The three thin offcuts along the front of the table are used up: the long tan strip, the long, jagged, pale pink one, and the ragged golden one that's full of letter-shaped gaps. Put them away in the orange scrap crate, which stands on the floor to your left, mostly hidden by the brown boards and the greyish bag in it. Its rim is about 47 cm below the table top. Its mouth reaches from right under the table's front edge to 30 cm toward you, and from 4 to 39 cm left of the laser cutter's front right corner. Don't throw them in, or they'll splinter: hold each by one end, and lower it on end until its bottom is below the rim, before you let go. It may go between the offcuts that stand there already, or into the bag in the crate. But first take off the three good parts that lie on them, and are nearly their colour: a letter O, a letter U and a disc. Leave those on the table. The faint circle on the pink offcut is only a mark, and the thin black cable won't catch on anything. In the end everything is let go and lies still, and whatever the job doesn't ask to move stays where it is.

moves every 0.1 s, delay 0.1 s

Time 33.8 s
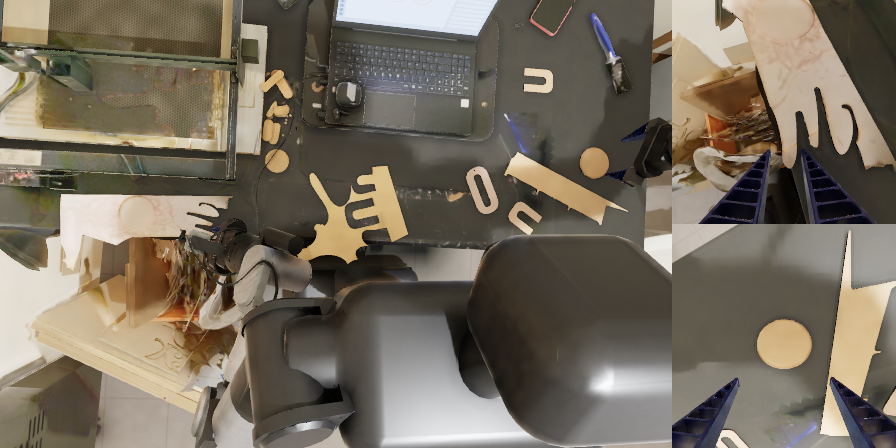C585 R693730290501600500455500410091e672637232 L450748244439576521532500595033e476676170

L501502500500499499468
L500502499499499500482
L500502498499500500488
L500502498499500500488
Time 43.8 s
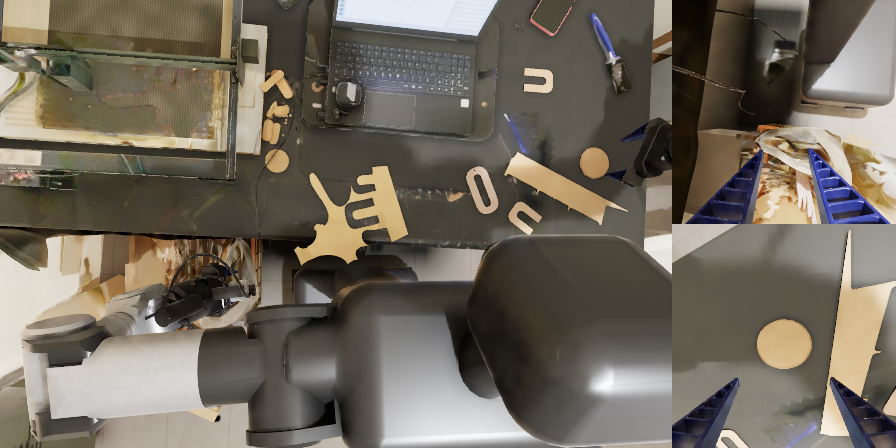C585 R693730290501600500455500411091e672637232 L465764216546588511513505401047e430635205

hold
hold
L528490510501496492500e500501500
L584463536504489473500e500504503
L621433555506484459500e501506506
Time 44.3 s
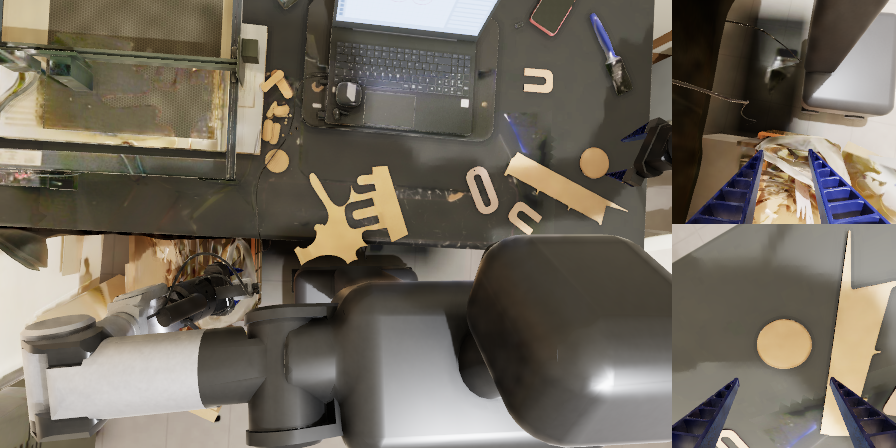C585 R693730290501600500455500411091e672637232 L480758221559579516521504402047e430635205

L597435546505488465500e501505505
L543467519502495484500e500502502
L508493504500499497500
hold
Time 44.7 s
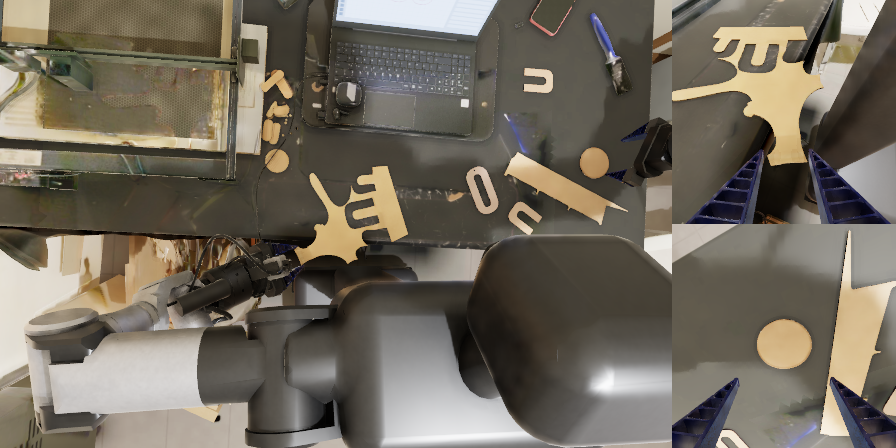C585 R693730290501600500455500411091e672637232 L504742233577557527533500405047e430636206

hold
hold
hold
L500506499500500500512
L501512498500500500512
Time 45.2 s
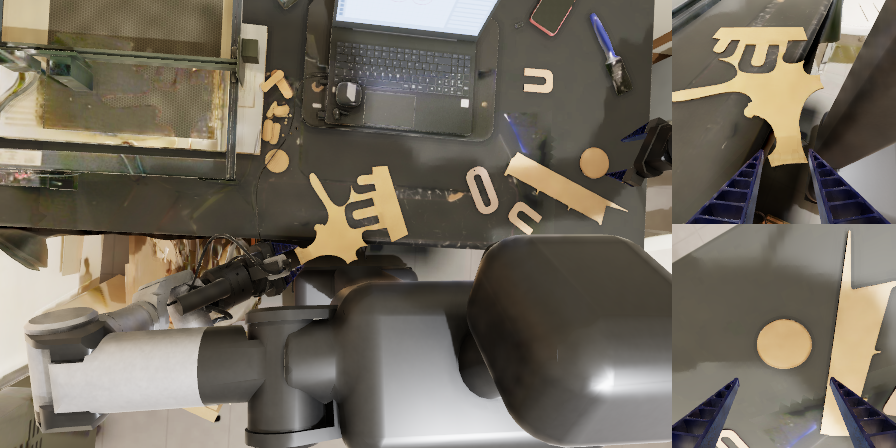C585 R693730290501600500455500411091e672637232 L504742233577558526532500405051e430637207

L501515498500500500507
L501509500
L500505500
L500505500
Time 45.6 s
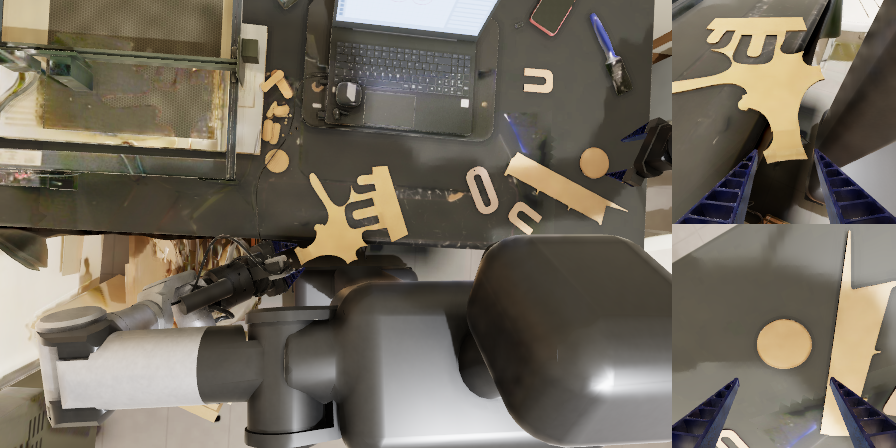C585 R693730290501600500455500411091e672637232 L504746232577558526532500405058e431641206

L501505500
L501503501
hold
hold
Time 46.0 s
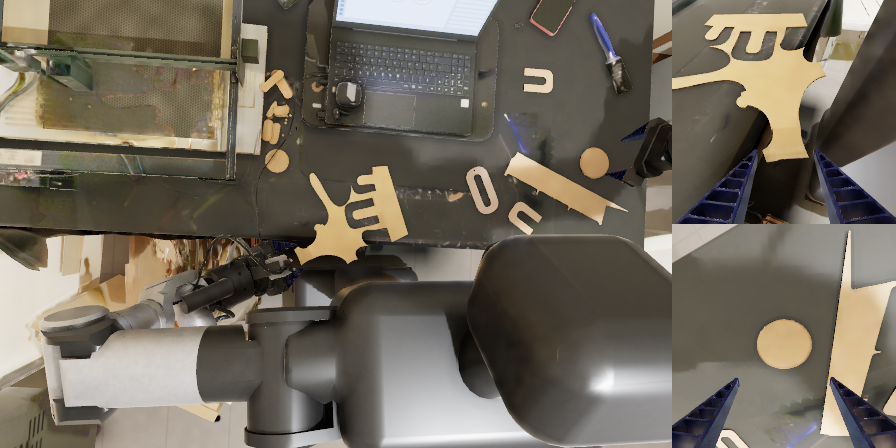C585 R693730290501600500455500411091e672637232 L504748232577558526532500405058e431642206

L502501497500498499500
L504501494500496499500
L504502491500495500500
L504501491500495500500
